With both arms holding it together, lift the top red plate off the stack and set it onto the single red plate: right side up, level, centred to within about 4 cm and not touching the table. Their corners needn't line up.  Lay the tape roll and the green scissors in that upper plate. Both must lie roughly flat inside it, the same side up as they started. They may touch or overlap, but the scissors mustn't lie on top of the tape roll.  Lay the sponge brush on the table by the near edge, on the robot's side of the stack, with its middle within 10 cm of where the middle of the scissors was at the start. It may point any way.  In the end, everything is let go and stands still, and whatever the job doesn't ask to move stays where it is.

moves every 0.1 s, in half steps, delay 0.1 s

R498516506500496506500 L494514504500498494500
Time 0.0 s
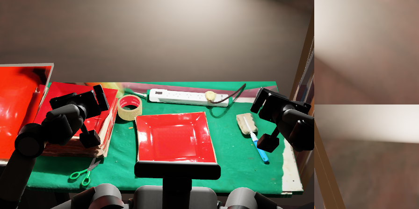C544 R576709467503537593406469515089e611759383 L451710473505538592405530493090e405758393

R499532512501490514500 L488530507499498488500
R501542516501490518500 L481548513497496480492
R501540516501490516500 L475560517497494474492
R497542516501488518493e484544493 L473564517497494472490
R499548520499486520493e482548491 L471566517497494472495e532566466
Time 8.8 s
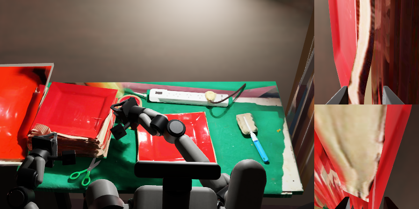C544 R461787536424532556467406509024e554790442 L415787504523530593493596471025e445808392

R488496511 L501496516
R490494508 L503496514
R490494508 L501494514e505502516
R488494509 L501494514e505502518
R490494508 L503496514
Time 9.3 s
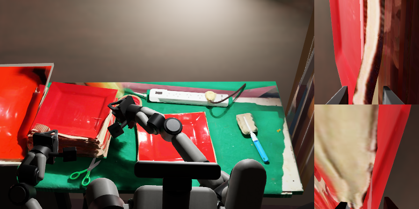C544 R458787538424532557467406509024e552789444 L415787507522529593494596472025e445808394

R490492508 L505500512
R488492511 L503500514
R490494508 L503498512
R490492508 L503498512
R490494510 L501498514
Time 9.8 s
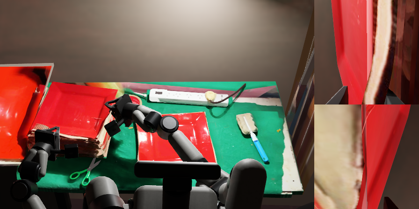C544 R456787539424532556467406509024e549787445 L417787510523529593493596472025e445808397

R492496510 L501498514
R494494508 L500496510
R496494506500502502475 L500498506500498498475
R498494504500502502475 L498496504500498498475
R498488504500500504488 L502492504502500498489
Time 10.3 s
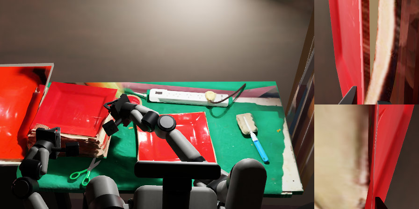C544 R454788541424533557466406510010e548786446 L417788512522530593493595470009e445808398

R498488502502500504492 L502492504502500498494
R496482500502500502492 L502486504502500498494
R498478500502500502492 L504480504502500500494
R498478500 L502482502
R498476500 L502478502
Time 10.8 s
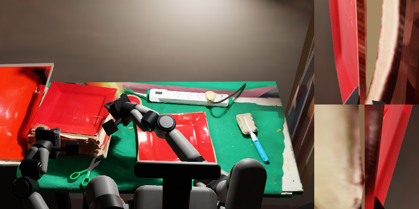C544 R454788541425533557467406510008e547786446 L416787513522530593495595470007e445808398

R498472500 L504474502e503500514
R496472500 L506474504e503500514
R496470500 L504470504
R496468500 L504468502
R496468498 L506468500506502502494
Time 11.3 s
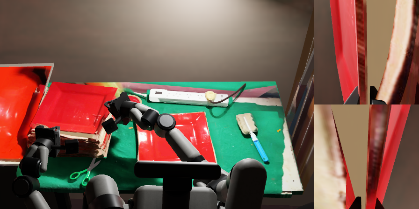C544 R454786541425534557466407511008e547785447 L416786513522531592496595469007e445808400

R496472500 L506472502506502502494
R496476500 L504476502504502504494
R496478500 L506478502504502504494
R498478500 L504478502506502504494
R496478500 L504478502506502502494
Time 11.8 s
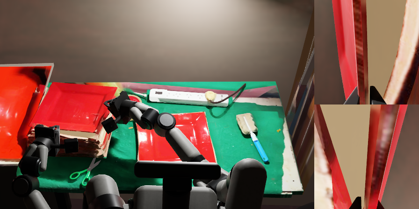C544 R454785541425534557466407510008e547785447 L416785513522531592496595469007e445808400

R498480500 L506482502
R498486500 L506488500
R498492500 L506494500
R498494498 L504496500
R498496498 L504496500
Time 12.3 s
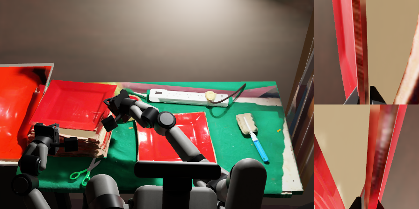C544 R454783542425533557466406510008e547785447 L416783513522530593495595470007e445808401

L504498500
hold
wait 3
R514496495500502500493 L514494497500504500494
R528490491500506500493 L524488497500506500494
R543492486498510500493 L536488496498508502494
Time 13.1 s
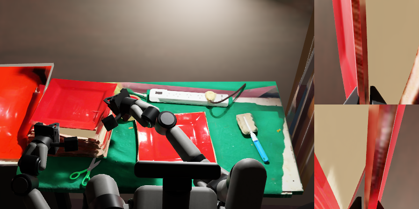C544 R455781541425531558468406508007e548786446 L417781513523528593495596472007e445808400

R551502484496512498493 L540494496496510502494
R561510479496514496493 L546500498494514500494
R565510477496516496493 L550504498494516500494
R567514477496516498493 L552506498496516500494
R565518475498518498493 L550510500496516500494
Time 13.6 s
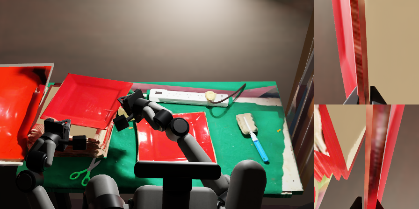C544 R469776536431530566470405512007e556793439 L428777512533527590492596474007e444807400

R567520475498518496494 L552512500496518502494
R567520473496518496494 L552510500496518502494
R565520475496518496494 L552508502496518502494e502502510
R565520475496518496494 L552508502496518502494e505502514
R565518475498518496494 L554506503496518502494
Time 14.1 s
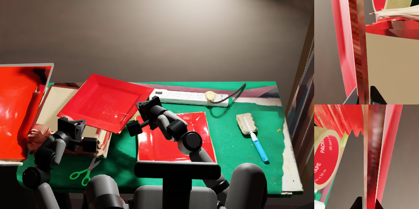C544 R485776530442530576472405517006e564799428 L441778512546527584488596475007e443807400

R565516475498518496494 L554504503496518502494
R563518475496518498494 L554506503496518502494
R561518473496518498494 L554504503498518504494
R561520473496518496494 L554508501498516502494
R559522471496516496494 L554510499498516502494
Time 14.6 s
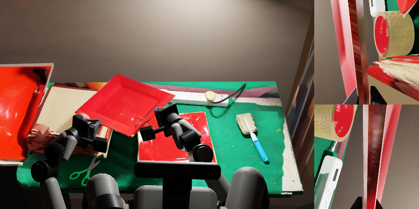C544 R500776524454530584475405521006e571802417 L454778513559528576485596477007e443807402

R559530469496512496494 L556516493496512504494
R557534467496510498494 L555520487496510504494
R554540465496508496494 L553526481496508502494
R552544464496506494494 L553534479496506500493
R564540461497504488495e671268552 L559534475496508500493e545518482
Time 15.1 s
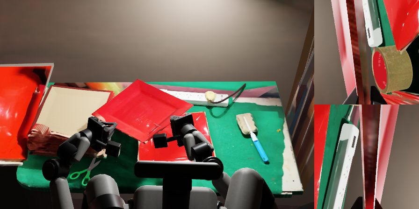C544 R514781517463530588481405525006e587794411 L467781510565529570481596477008e445808401

R570530461499504488495e603308521 L565530475498510500494e547516484
R564526465500504490495 L561526475498508500494
R559524467500504492494 L557524477498506500493
R557526467500506494494 L555526477498506500493
R555524467500506496494 L555526477498506500493
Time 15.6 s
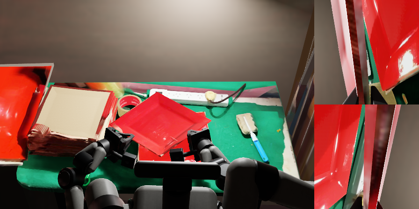C544 R528788508468533589479406527007e610756415 L481789504569531565479595477008e454812396

R551528474e513446479 L549530482
R543528480500502496494 L543532486500504498493e551508486
R526520489 L526522491e546506494
R518524491 L520524495
R518530491e498488502 L518528497
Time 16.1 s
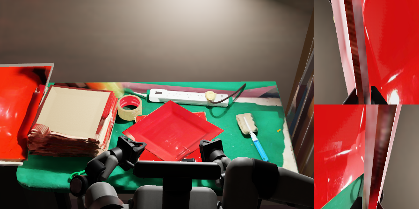C544 R538794502471533590479406528007e613747411 L490794500571531563478595478008e462813392

R518532491498500498494e498486504 L520532497
R512518497 L512522499
R506514500 L508514504
R506516500 L508516504e530502507
R508520498 L508522504e536502508
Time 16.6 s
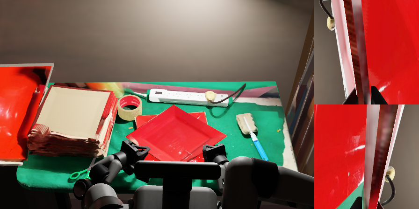C544 R540798501472534590479407529007e612745411 L493799499571531563478595478008e466813390

R508522498 L508522502
R506516500e496496508 L506516502
R504516500e496496508 L506516504
R506516500 L506520502
R506516500500502496523 L506520502496500498522e520500505
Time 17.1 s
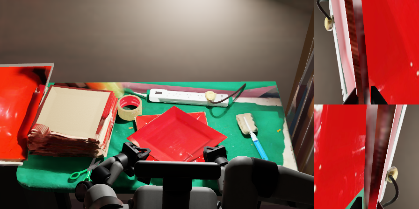C544 R541800501471533590479406528007e612745412 L493801499571530563478595479008e470814391

R506512498498502496523 L506516502494500498522e518500505
R506510498498500498518 L502516504494500498518
R512510497 L498516504492498498500
R512512497 L496516504492498500500
R514512497 L496516506494498500500
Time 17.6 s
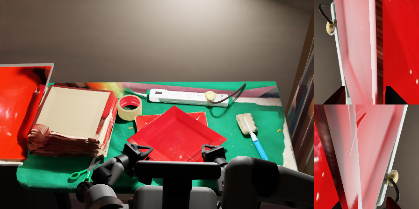C544 R540801501470533590480406528028e612746413 L494801499572530562478595480029e472814392

R512510497 L498512504
R510508500 L498508504
R508506502 L498504504
R506504502 L498504502
L498502502
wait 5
R512498497498500498500 L488500499498498500500
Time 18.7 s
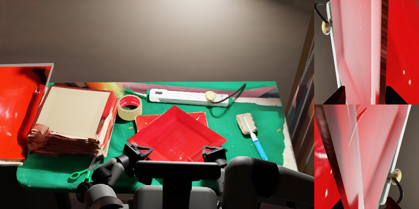C544 R540802501471534589479406528028e612746412 L494802499572531562478595478029e471814392

R522498497 L478500495496498502500
R534498494494502498500 L467498490496500504500
R538498490492502498500 L461498488496502506500
R540490490492498496500 L461494488495504512500
R540486490492494492500 L465488488495504514500e462496508
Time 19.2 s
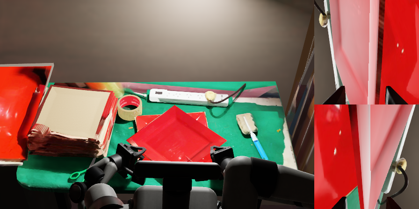C544 R548802500472538588476408531028e613739409 L488801498571534561477594475029e466813392

R536474492489488486500 L475470489495508522500e457494518
R532468493487484483500 L484454491495512526500
R528458499491482476500 L494446504498514532500
R526458497489478474500 L499450512498516536500
R524466499489476472500 L501462528498516538500e391456567
